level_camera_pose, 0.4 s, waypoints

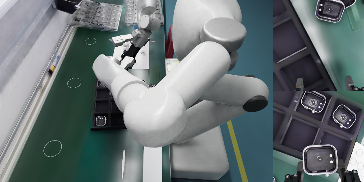R -62 716 786, -49 86 -13, -48 -14 87, 52. L -57 731 565, 15 96 25, 94 -6 -34, 66. Camera 818, 0 77 64, 100 0 0
R485679446451586487452486587052 L486683391515596525594494466066

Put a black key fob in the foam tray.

R482682450445583490469491595038 L493686403523592532587495450066
